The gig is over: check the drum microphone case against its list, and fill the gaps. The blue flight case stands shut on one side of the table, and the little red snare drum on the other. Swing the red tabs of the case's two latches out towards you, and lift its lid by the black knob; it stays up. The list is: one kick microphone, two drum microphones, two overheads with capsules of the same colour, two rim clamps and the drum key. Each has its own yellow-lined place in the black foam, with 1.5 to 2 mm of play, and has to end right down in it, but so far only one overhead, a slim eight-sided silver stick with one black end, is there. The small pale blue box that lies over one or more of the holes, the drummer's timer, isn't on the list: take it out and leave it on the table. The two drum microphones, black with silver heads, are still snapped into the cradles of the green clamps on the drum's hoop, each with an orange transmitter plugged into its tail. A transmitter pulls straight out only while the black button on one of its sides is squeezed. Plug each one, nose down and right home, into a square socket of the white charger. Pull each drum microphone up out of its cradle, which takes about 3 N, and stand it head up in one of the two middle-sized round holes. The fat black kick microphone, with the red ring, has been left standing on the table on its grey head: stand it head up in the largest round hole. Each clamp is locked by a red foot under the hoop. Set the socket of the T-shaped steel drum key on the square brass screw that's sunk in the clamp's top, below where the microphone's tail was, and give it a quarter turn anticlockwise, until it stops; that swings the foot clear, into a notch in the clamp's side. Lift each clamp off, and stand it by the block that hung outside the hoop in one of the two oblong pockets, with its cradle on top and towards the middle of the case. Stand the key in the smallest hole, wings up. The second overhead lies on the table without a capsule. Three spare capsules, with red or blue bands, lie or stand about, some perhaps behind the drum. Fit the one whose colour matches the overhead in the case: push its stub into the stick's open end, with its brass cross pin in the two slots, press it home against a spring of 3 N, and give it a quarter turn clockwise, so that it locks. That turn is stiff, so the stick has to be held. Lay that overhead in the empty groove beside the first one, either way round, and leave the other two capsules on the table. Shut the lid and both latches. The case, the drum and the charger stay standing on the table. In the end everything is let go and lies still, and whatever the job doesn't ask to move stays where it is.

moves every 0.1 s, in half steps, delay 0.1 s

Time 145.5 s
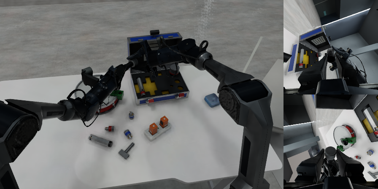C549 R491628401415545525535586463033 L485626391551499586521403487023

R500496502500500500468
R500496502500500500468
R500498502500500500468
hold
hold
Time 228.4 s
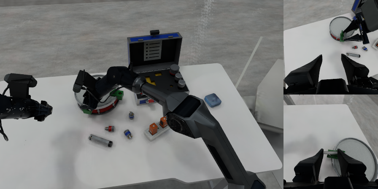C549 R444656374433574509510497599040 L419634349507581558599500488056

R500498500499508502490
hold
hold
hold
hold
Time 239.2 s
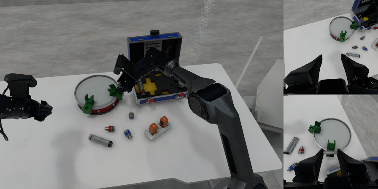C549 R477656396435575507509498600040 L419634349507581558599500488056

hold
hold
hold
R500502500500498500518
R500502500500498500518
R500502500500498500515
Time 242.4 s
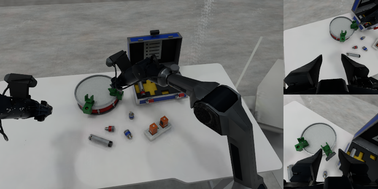C549 R478650397456576549575501566045 L419634349507581558599500488056

R499490502505548505500
R500494502505548503500
R500496502504548501500
R500500502504550501500
R500500502504550501500
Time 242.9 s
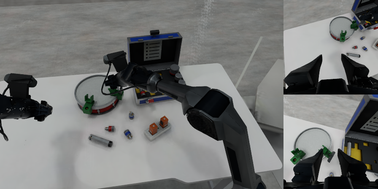C549 R478649398477574564594500533042 L419634349507581558599500488056

R502500501504550501500
R504504499504548501500
R503506497504548501500
R503506497506540499500
R503506497506532499500
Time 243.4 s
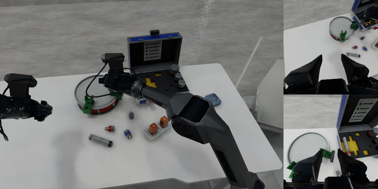C549 R478650397500573569600501500042 L419634349507581558599500488056

R503502497504520499500
R502498500504510499500
hold
hold
hold
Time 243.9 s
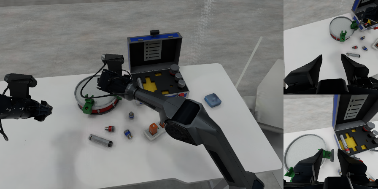C549 R479650397506572569600500492042 L419634349507581558599500488056

hold
hold
hold
hold
hold
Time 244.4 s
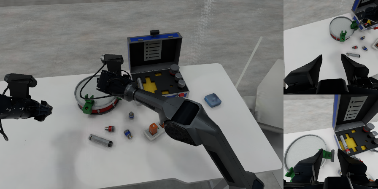C549 R479650397506571570600500492042 L419634349507581558599500488056

hold
R501504498500502500500
R505508495500506500500
R506516492498510500500
R508522490498510499500
R508520492498508499500
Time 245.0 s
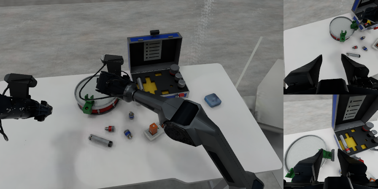C549 R479651397508571570599501489042 L419634349507581558599500488056

R505520495
R503520497
R504522499
R502522500
R498520499
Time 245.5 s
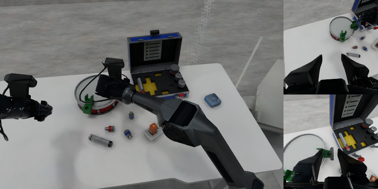C549 R480654396511571569599500485042 L419634349507581558599500488056

R496516499
R496512499
R496506499
R496504501
R496504501
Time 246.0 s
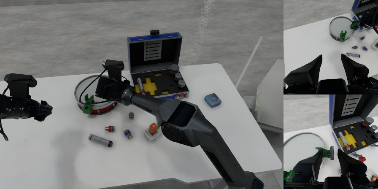C549 R480656396511571569599499484042 L419634349507581558599500488056

R496504501
R498502500500498500460
R498502500500498500460
R500502500500498500473
R500502500500498498492
R506502499500500498492
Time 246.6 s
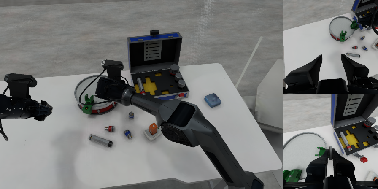C549 R479656396510571570599500486008 L419634349507581558599500488056

R506502499500502498492
R504502499
R504502499
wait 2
R503502503496496499492
R504502507492492500492
R500502506492476500492
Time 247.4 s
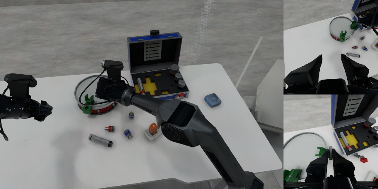C549 R479656396509571570599500487008 L419634349507581558599500488056

R497502505492466500492
R499504502494456500492
R497504503498452499492
R498504500500450498492
R498504499500450498492
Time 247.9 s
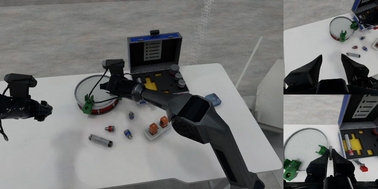C549 R478656396490574567599500516008 L419634349507581558599500488056

R498504499502452500492
R497504497502452500492
R497504497503452497492
R497504497503450497492
R497502497505452495492
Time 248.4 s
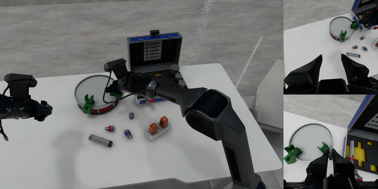C549 R478656396468573561588498548008 L419634349507581558599500488056

R498504499504452493492
R498504499500454492492
R498504500498452490492
R499504502492452494492
R499504502491452496492
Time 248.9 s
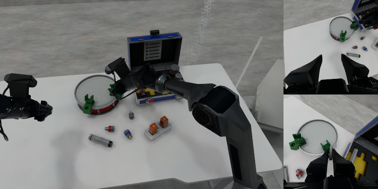C549 R477656396455575549569495572008 L419634349507581558599500488056

R500504500492452500492
R500504498494452501492
R500502498497450503492
R501502498497450503492
R499502496499450502492
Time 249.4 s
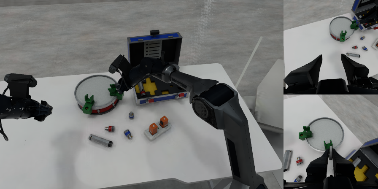C549 R477656396441576527542500591008 L419634349507581558599500488056

R499502496499450504492
R499502496501450504492
R499500496501450504492
R500500494503452503492
R502500493505454505492
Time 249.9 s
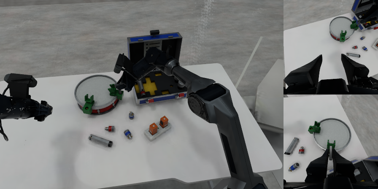C549 R477656396434575505508500600008 L419634349507581558599500488056

R502500493505468505492
R501500496503478505492
R497500497499496502492
R495500497499504502492
R496500499496522501492
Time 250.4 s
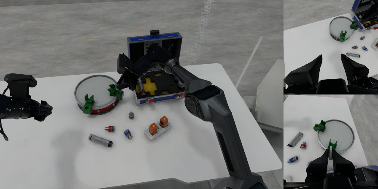C549 R478656396432574496493498600008 L419634349507581558599500488056

R497500503494536501492
R499500502494536501492
R499500502498532500492
R499498502500520500492
R498498500500510500492
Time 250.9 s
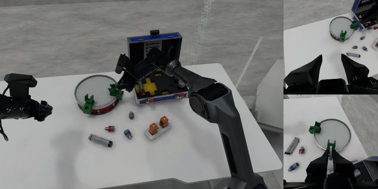C549 R478656396433574508512500599008 L419634349507581558599500488056

hold
hold
hold
R498498500 L508508506505500503500
L516516513512500505500
R496492501 L527534526525500510500
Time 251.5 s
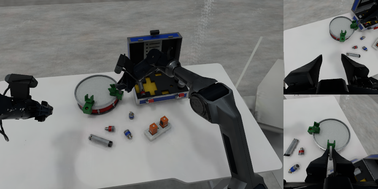C549 R478656396433574510515501599008 L421636350507581559599501487056

R497488503 L534546537536502511500
R497480503 L540552543542504510500
R495474505 L543552547541504508500
R495474505 L532540537533502506500
R495468505 L534540537531504500500
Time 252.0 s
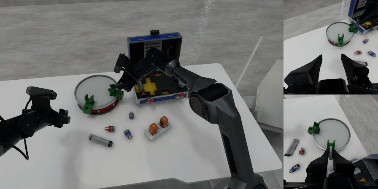C549 R477655396435575509515501599008 L429645355505567574598510485056

R495466505 L541546539531508494500
R495466505 L544544534527510491500
R497466505 L552544534527512485500
R497464505 L553548536528512480500
R495464505503500505492 L547540529524510481500
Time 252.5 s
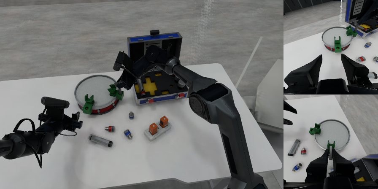C549 R478653395435576508515502599008 L436656362509552585598509484056

R496454507504500507492 L541528523520510482500
R496446507506500507492 L533522516516508483500
R502440508503506503492 L523516509509506487500
R508436508500510502492 L515508502504504493500
R519444512498522499492 L510504499
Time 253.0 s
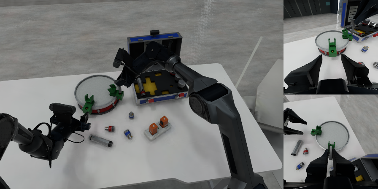C549 R478649395436576507516504599008 L442661367518541590598501480056

R529452515495530495492 L508504498
R536466518492538494492 L506504499
R540478519490542492492 L506504499
R542486518492544492492 L506504499
R543486522494546491492 L504502499
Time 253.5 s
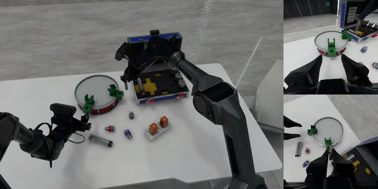C549 R485645397445582514538509592008 L442662367518541590598501480056

R541484524497548495492
R539480525499548496492
R539480523500548498492
R539480523501548498492
R539480525504550499492
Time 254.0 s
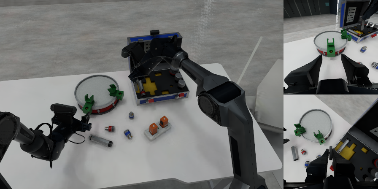C549 R495647399460589524566510574008 L443662367519541589598500479056

R542480526504550499492
R542480526506548500492
R542482526506548500492
R542482526509548502492
R542482526511548503492
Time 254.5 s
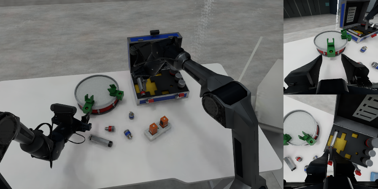C549 R506649402477591534590506544008 L443662367519541589598500479056

R546482527514548505492
R547480529516548504492
R547480529516548506492
R549480529518548506492
R549480529518548508492
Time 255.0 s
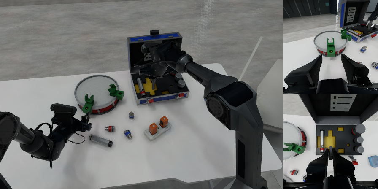C549 R516650404492590543599503514008 L443662367519541589598500479056

R549480529520548507492
R549482529521546509492
R551482528523546511492
R553482530523544511492
R555482531526544512492
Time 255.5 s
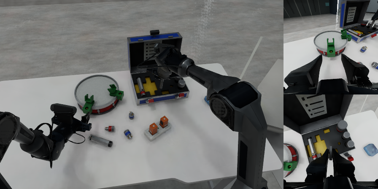C549 R526652406507586551598504481008 L443662367519541589598500479056

R557482531528544511492
R557482529528542513492
R537480524521528511492
R533484523519522510492
R528488522519518510492
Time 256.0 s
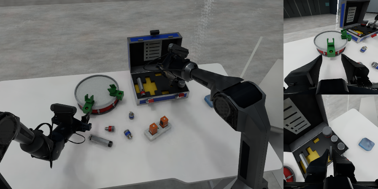C549 R538653410520579558588512454008 L443662367519541589598500479056

R526490520518516508492
R517494518514512507492
R508496516512506505492
R504500515509502504492
R503504514507502504492
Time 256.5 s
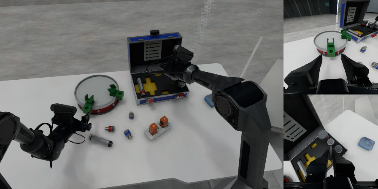C549 R541654411523575561583518447008 L443662367519541589598500479056

R503502512507502502492
R503504512
R501506512
R499504511
R499500511
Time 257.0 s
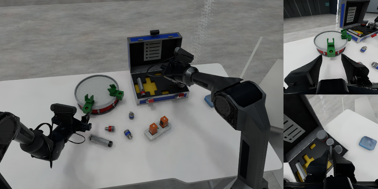C549 R542657411524574562582519446008 L443662367519541589598500479056

R499494511
R499492511
R499492511
R499492511
R500494508
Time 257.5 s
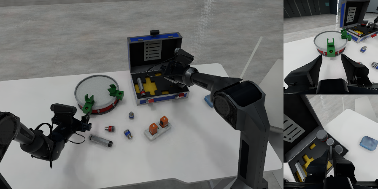C549 R542657412524574563582519446008 L443662367519541589598500479056

R500494506
R499496502
R499496502
hold
hold
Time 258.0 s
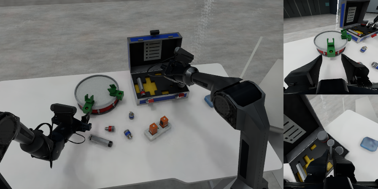C549 R542656413523574564582520447008 L443662367519541589598500479056

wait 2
R497504497
R495506497498498500492
R493512496
R493516496
R494518493
R496518493
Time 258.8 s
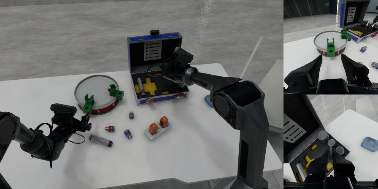C549 R541657413522574564582521447008 L443662367519541589598500479056

R499516494
R499514494
R503512495
R505510495
R504510493
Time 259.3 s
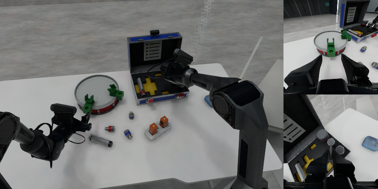C549 R541659413522574564582521447008 L443662367519541589598500479056

R504508493
R504508493
R504506493
R504506493
R504506493
